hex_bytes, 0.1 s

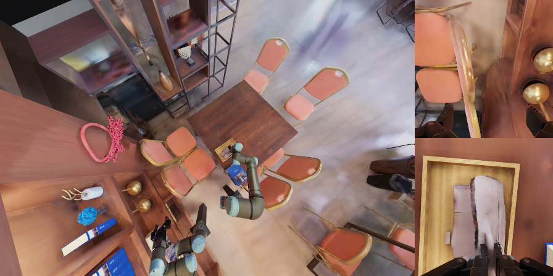R 268 1326 167, 0 100 -1, 63 0 -78, 9. L -350 1014 -405, -29 87 39, -80 1 -61, 87. Camera 1445, 0 97 24, 100 0 0

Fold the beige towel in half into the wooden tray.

8037BC822800800800FF980080080080080080000C
